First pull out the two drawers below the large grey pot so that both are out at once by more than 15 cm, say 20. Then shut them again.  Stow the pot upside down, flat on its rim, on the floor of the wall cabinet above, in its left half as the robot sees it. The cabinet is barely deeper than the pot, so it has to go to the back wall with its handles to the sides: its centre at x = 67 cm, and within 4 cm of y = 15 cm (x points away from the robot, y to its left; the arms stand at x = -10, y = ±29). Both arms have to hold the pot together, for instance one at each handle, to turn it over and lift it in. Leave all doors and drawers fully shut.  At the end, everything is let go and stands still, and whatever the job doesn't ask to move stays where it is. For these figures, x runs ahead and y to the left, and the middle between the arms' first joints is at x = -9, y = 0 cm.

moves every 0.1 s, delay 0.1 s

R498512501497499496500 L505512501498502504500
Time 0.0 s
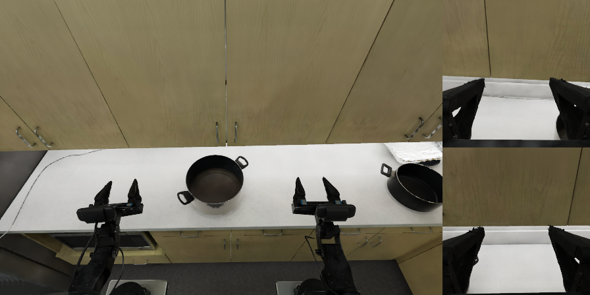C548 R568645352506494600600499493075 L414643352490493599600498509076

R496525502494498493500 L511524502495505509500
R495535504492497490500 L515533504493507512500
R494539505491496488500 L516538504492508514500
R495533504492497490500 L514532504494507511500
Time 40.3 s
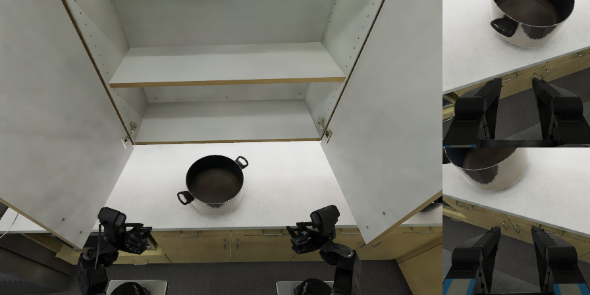C548 R555683330466563570594515532037 L429681330535561571593485467037

R482513524506503509500 L518515522505498491500
R485515525504503509500 L516517520503498491500
R486518529504504511500 L513519522502496489500
R488517525502503510500 L511517517500496490500
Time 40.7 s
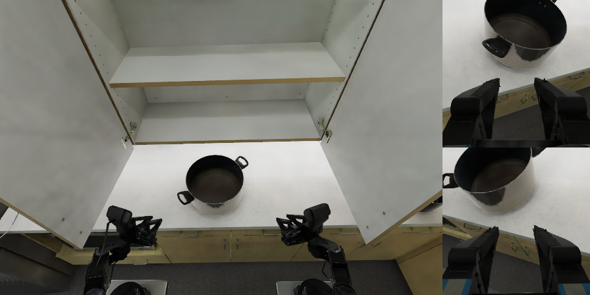C548 R548686339461551576592522532041 L435684339540549577592477468040

R492520525498504512505 L507519512496496488500
R495522530497504513505 L503521510494496486500
R496519528497503512500 L501520508494497487500
R496517531497502512500 L500519507493497486500
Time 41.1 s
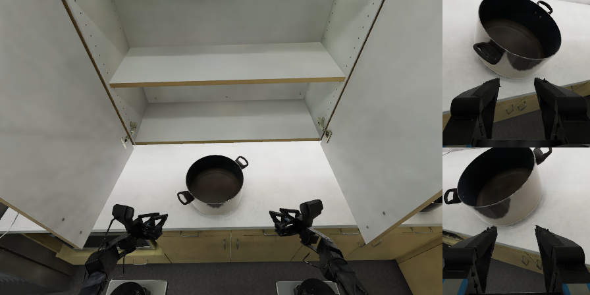C548 R545693348457546577589534530045 L438689345544545578589463472040

R496518533497501513500 L499520507492497485500
R496517530497501511500 L498518506493497486500
R496517531498500511500 L498517507494497486500
R495519533498500511500 L498517509494497486500
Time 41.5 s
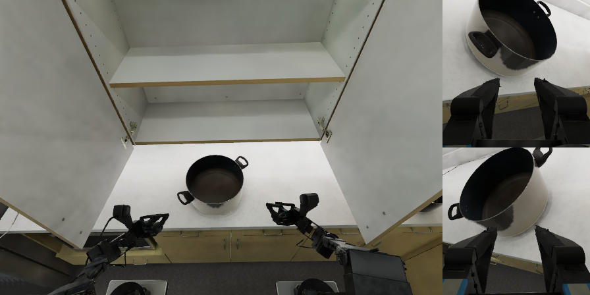C548 R545699359452543576584548526045 L437696347548544576581445480040

R495517530499500510500 L499515508494497487500
R495517530499500510500 L498514508495497487500
R494518532499499511500 L499516508494498486500
R494516529499499510500 L498514508495498487500
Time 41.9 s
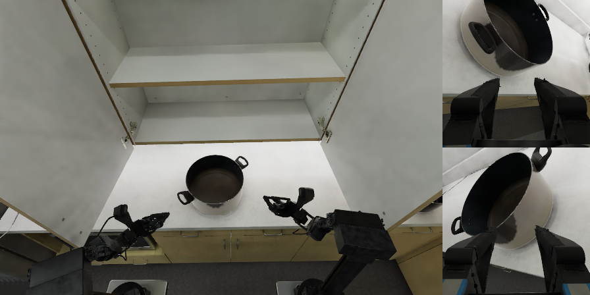C548 R544706370447538576577560524045 L437702351553541575571430488040

R494516530498499511500 L498515507495498487500
R494517532498499512500 L498515508495497486500
R494515528499499510500 L499514507495497487500
R492514530499499510500 L500513508495498488500
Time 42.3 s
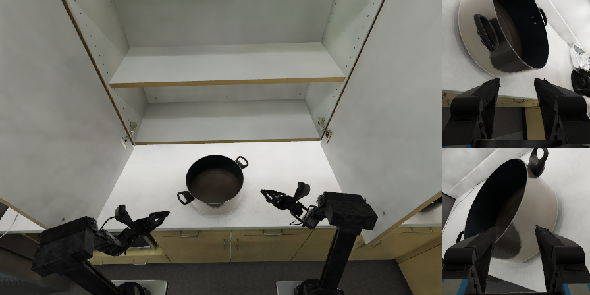C548 R543713382442533575567571521045 L436708354556537574558419496040

R492514533499499511500 L501514508495498488500
R492512533499499510500 L501513508496498488500
R491510534499499510500 L502512508496499490500
R489507537500499510500 L504511509497499491500
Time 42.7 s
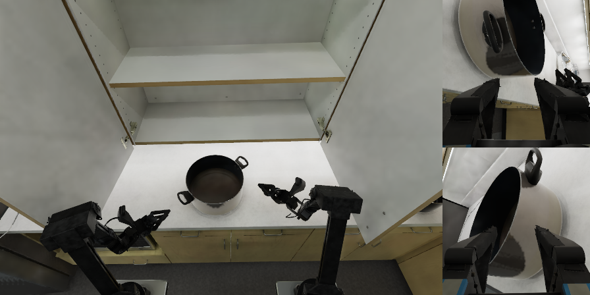C548 R541720393439527574557581517045 L435714358559534574546411504040

R489507538500499510500 L506511510497500492500
R490502527500499507500 L507507505498501494500
R491502528500499507500 L507507505499501494500
R491503534500499508500 L507508508499500494500
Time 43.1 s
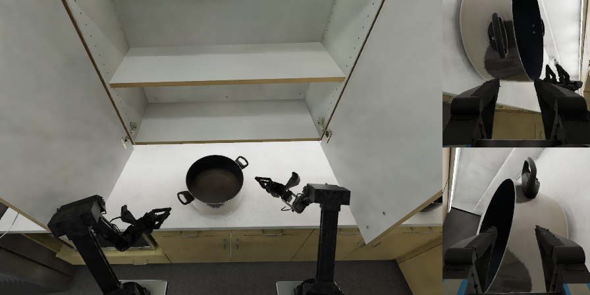C548 R538724404436522574546587514045 L435718362560531574538408509040

R490504539500499509500 L508510509498500493500
R490501529501499506500 L507507507498501495500
R491500528501499506500 L508506506499501495500
R491499530501500507500 L507506506499501494500
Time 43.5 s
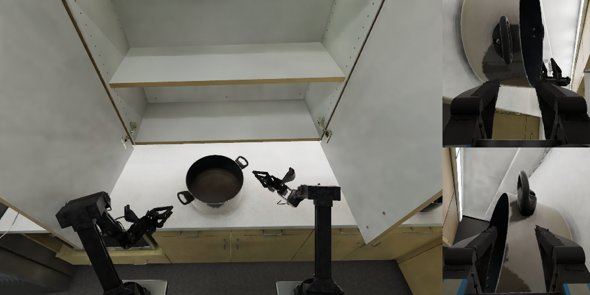C548 R536728416434516573536592512045 L436722365560529574531406512040

R491500529501499506500 L507506506499501494500
R492497526501499505500 L506505504499501496500
R493495522501499504500 L506503503499501497500
R495493514 L506500501
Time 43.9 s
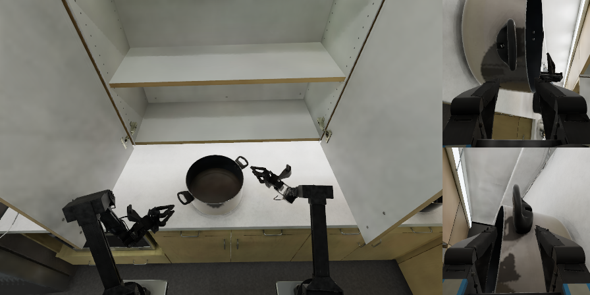C548 R534731424433512573529595510045 L437725368561528574525404515040

R495493511502499501500 L505500500500502498500
R495493511502500501500 L505499500
R494492511 L505499500501502498500
R494491511502499501500 L506499499
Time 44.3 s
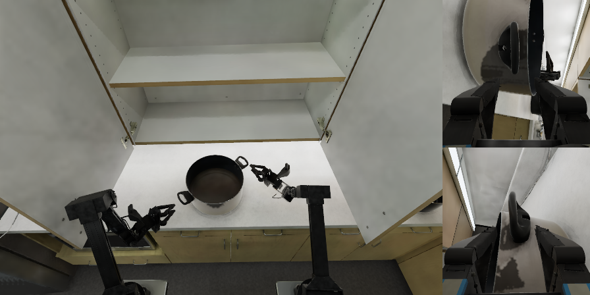C548 R534732428433511573525596509045 L437727370561527574523404516040

R495492511502499502500 L506499499500502498500
R495491512502499502500 L505499500
R496490511 L505499500500502498500
R496491507 L505498498
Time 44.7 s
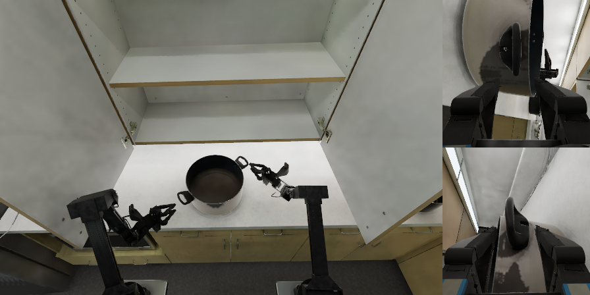C548 R533733431433509573522597508045 L438727371562526574521404517040

R496489505503499499500 L504497497
R496489504503499499500 L505497496
R496488504503499499500 L504496497
R496488503503499499500 L504497497
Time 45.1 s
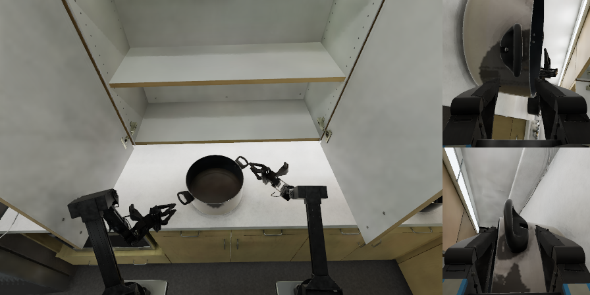C548 R533733432433509573521597508045 L438728371562526574520404517040

R496488503503499499500 L505496497
R496488503503499499500 L504496497
R496488503503499499500 L505496497
R496488503503499499500 L504496497
R496488503503499499500 L505496497
R496488503503499499500 L505496497
R497488504503500499500 L504496497
R496488503503499499500 L505496496
R492487508503500499500 L509498503
R487486514503500498500 L512501511
R484487520503501499500 L516504518
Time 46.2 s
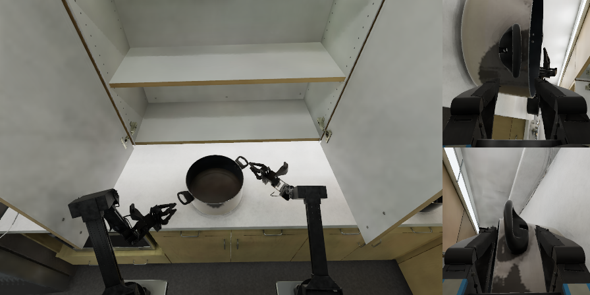C548 R532733433433509574521597508045 L439728372562526574520403517040

R482487521503502499500 L516505520501502501500
R486486517503501499500 L511504515
R488485515 L509502513
R491485514503501499500 L508502512
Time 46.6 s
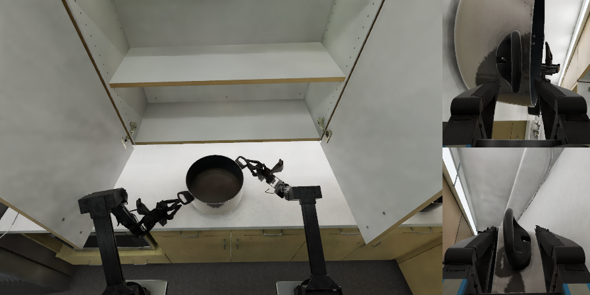C548 R527733438434509575522597508045 L443730378563526573521403516040

R491485514503502499500 L509502511
R490485513503501499500 L508501509
R491485511 L506501507
R492486509 L505500506
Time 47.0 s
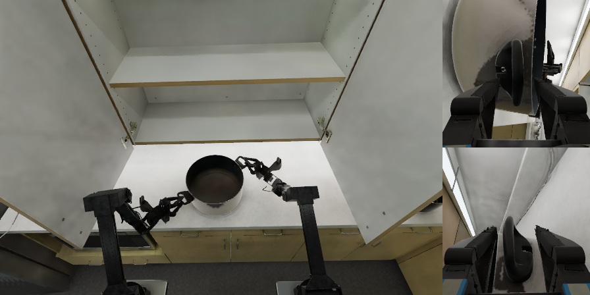C548 R526733441436509576522597507045 L446731382563526573521403516040

R492484509503500499500 L505500506
R492485510503500499500 L506500506
R492485509503500500500 L506500506
R493485507503500500460 L505499504502501500460
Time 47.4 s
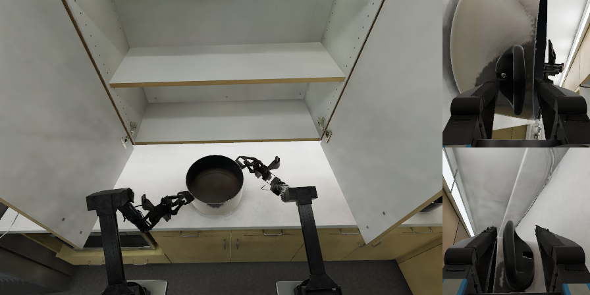C548 R524733443436509577522597507045 L447732385563526573521404516040

R496484506503500499460 L503498501502501500460
R496485505503500499469 L502497500501501500474
R498490503502500498488 L501495501501501500479
R499491503501500498489 L501495501502501500479
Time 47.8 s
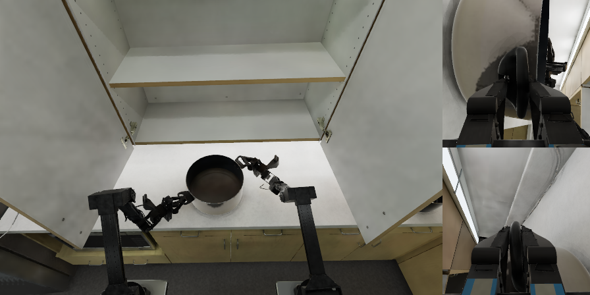C548 R523731444436507577521597508012 L447733385563526573521404516022

R499491503501500498489 L502495501501501500479
R500491503501500498489 L502495501
R500491503 L502495500
R499491503 L501495501
R499490503 L502495501
R498491503 L502495501
R499491503 L502495501
R498491503 L501495501
R499491503 L502495501
R499491503 L501495501
R498491503 L502495501
R499491503 L502495501
R498491503 L502494501
R499492503 L502495501
R499491503 L502495501
R500491503 L502495501
R499491503 L501495501
R499491503 L501494500502501500514
R499491503 L499495499
R499491503 L499494498501501500496
R497491503 L498494498501500500489
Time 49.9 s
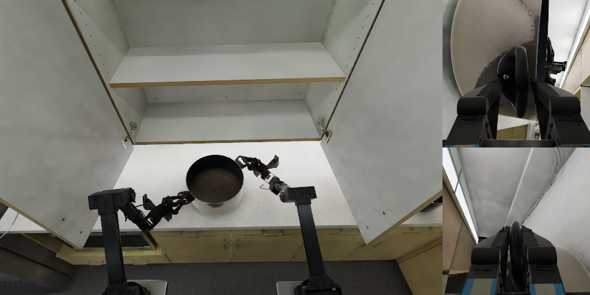C548 R523731444436508577521597508012 L448733385563526573521404516030

R498490503 L498495498501500500472
R500491503 L498494498501500500478
R500491502 L498494499501500500480
R500492502 L498494499501500500480
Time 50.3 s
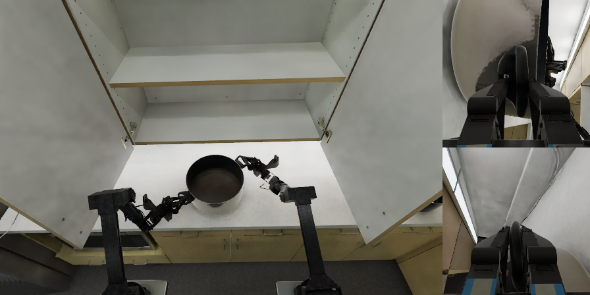C548 R523731444436508576522597508012 L448733385564526573521404516021

R500492502 L498494499501500500480
R498492502 L497494499
R500492502 L498494499
R499492502 L498494499
R500491502 L498493500
R500492502 L498494499
R500492502 L498494499
R500491503 L498494499
R500491502 L498495499
R499492502 L497494500
R500491502 L498494499
R500491503 L498494499
R500492502 L498494499
R499492502 L498494499
R500492502 L498494499501500500514
R500491502 L498494499502500500510
R500491502 L498494499501500500507
R500490502 L498494499
R500491503 L498495499
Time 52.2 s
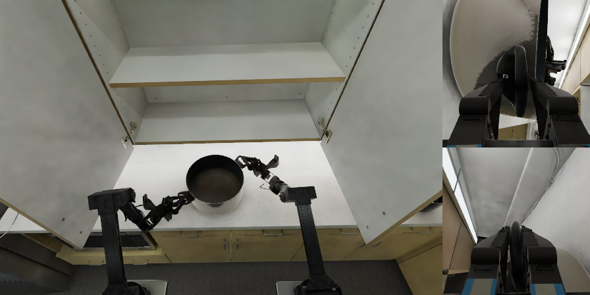C548 R523731444436508576522597508012 L448733385564526573521403516030

R500492502 L497495499
R500492502 L497494500502495501500
R500491502 L495494501503490502500
R500491502 L496492501505487502500
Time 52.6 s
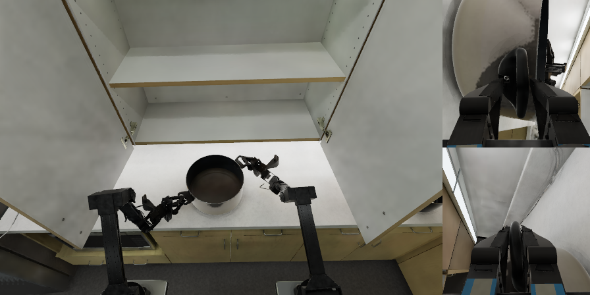C548 R523731444436508576522597508012 L446733385560526575521404516030

R500492502 L500492500505487502500
R500491502 L501493499504490502500
R499492502 L499495499502492502500
R499492502 L499496498502495502500
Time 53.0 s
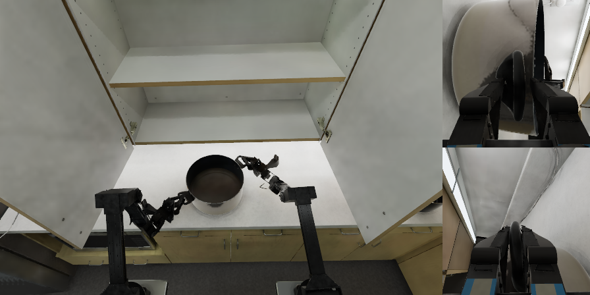C548 R523731444436509576523597508013 L446732386548524584520403516030

R499492501 L499495499502497502500
R499493501 L501496498501499501470
R499492501 L501496497501500501470
R500491502 L501496497501501501484
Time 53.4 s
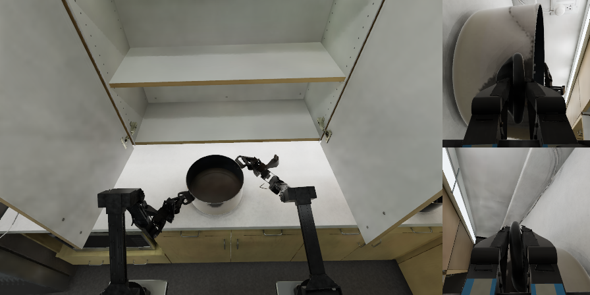C548 R523731444436509577523597508013 L445731386544523587520403515014

R499492501 L501497497500501501489
R499493501 L501498497500501501489
R499491502 L501498497500501501489
R499493501 L501498497
R499492501 L501497497
R499492502 L501497497
R499492502 L501498497
R499491502 L501498497
R499491502 L501498497
R498493501 L501498497
R499493501 L501498497
R499492501 L501498497
R499492502 L501498497
R499492501 L501498497
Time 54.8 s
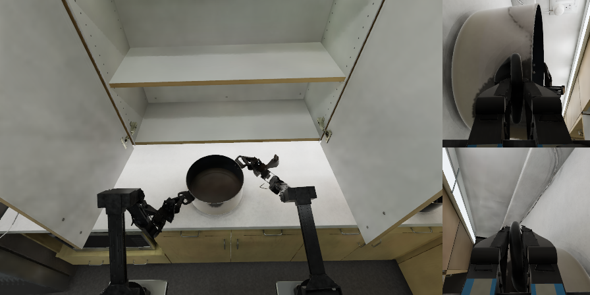C548 R523731444436509577523597508013 L445731386544523587521403515011

R499493501 L501498498
R499492502 L501498497
R499492501 L501497498
R499492502 L501498498
R499492501 L501498497
R504492491501497500490 L499497498501504500490
R508491481499495500490 L499496498500509500490
R512492469498491499490 L498495500500512500490
R514491464498490498490 L498494502500514499490
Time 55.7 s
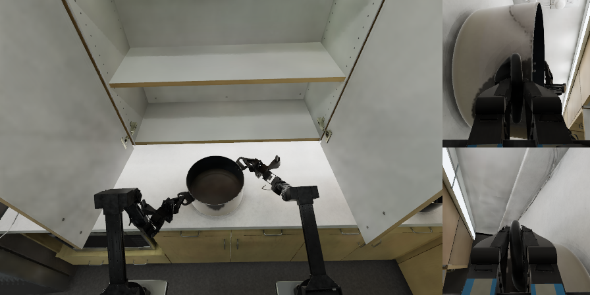C548 R524731440434511574524597506012 L445731385549524584522404515011

R512491472499492499490 L499495502501511499490
R510491471498492499490 L501494503501512499490
R511490467498490499490 L501492504501513499490
R510490467498490500490 L500491504501513499490
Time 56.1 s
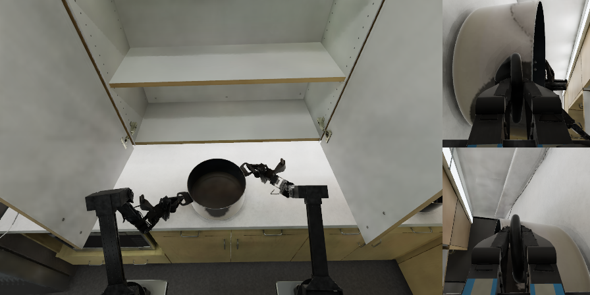C548 R529732429427517567526596504012 L444731385561525575524404512011

R510488465498490500490 L502490504501513499490
R510486463497490500490 L502488506501514499490
R509485462497490501490 L502488507502514499490
R507485461497489501490 L503487508502514499490
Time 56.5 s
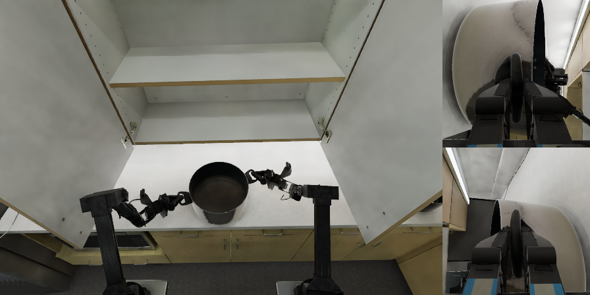C548 R534732416421522557528596501011 L445730386572526564525404510011

R507484461498489502490 L505485508503514499490
R505482463498489502490 L505485509504514499490
R504476464500487502490 L505481507505515499490
R502471463502486502490 L507476505506517499490
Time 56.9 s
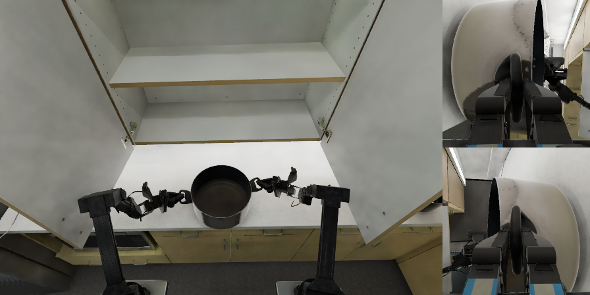C548 R539731402415527546529596498011 L447729387582526551527404507011

R500473472503488503490 L506478504506513499490
R500468475505487502490 L508471501508515499490
R500462475507485502490 L509462499510517499490
R500458474510484502490 L510456497513519500490
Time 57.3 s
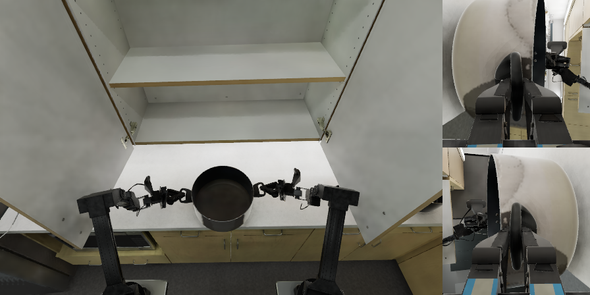C548 R541726392410527534530595502011 L448725386589525537528404499011

R499458475512484501490 L510454497516519500490
R497465480516485501490 L509459496519517501490
R496469484520487500490 L508464495521515501490
R495474487521488500490 L508468495524514502490
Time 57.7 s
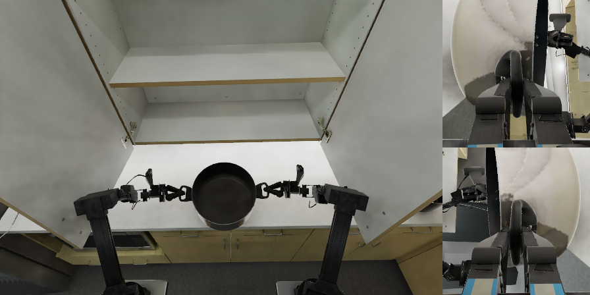C548 R543716384406526522530593520012 L450716383595524522528406481011

R494476489522489500490 L507469495525513502490
R493476489523490500490 L507471495525512503490
R493477490523491499490 L507472494526512503490
R494479491523491498490 L508474494526511503490
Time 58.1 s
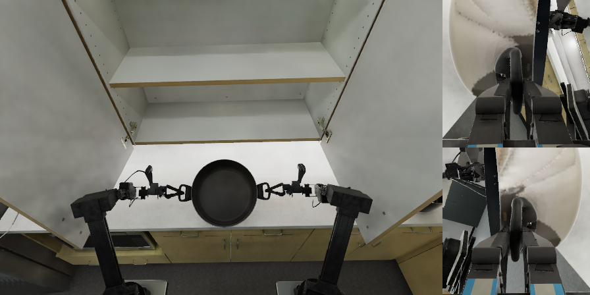C548 R544712381405525518531584546012 L450711380596524516529415456011

R494481491523491498490 L508478492526511504490
R495484491523492498490 L509479492526510504490
R495485492523492498490 L509481493526509504490
R494485492524493497490 L509481494527508504490
